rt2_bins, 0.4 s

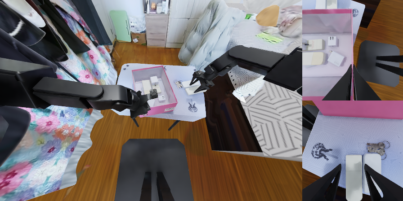R 550 -244 50, -10 44 -89, 97 24 1, 57. L 386 37 95, 11 -55 -82, -98 -19 -1, 2. Base. Camera 220 24 472, 49 0 -87, 0 -100 0

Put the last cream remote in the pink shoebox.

0 126 123 122 125 130 130 109 128 128 128 128 128 128 255 128 128 128
